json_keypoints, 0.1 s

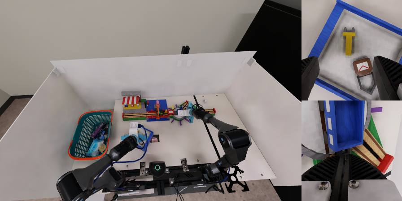R 427 -246 59, 57 -1 -82, 82 -1 57, 0. L 235 167 93, 49 -4 -87, -9 -100 -1, 69. Camera -68 77 866, 62 -3 -79, -7 -100 -1
{"right": {"points": [358.3, -244.4, 156.8, 419.1, -245.7, 52.9, 435.5, -245.9, 64.4]}, "left": {"points": [176.0, 171.1, 197.1, 231.0, 122.4, 92.3, 238.8, 210.7, 92.9]}}

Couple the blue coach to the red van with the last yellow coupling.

{"right": {"points": [358.2, -244.4, 156.7, 419.0, -245.7, 52.7, 435.4, -245.8, 64.2]}, "left": {"points": [180.1, 170.5, 187.8, 237.4, 138.2, 83.7, 242.5, 193.0, 84.1]}}
